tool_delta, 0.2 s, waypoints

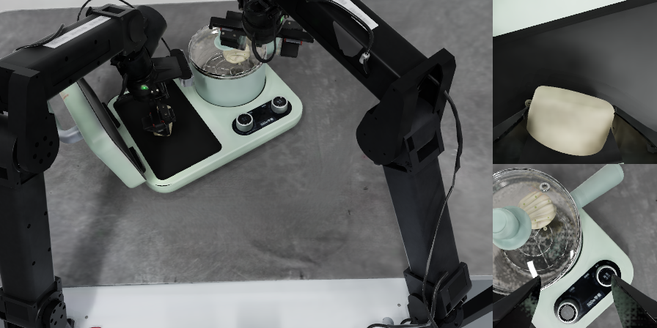R 20 546 595, 0 90 44, 98 8 -17, 57. L -178 676 541, 11 99 4, 32 0 -95, 62. Camera 752, -1 84 54, 100 1 0

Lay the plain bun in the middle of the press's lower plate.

R500500500500500500501 L499502497498502500517
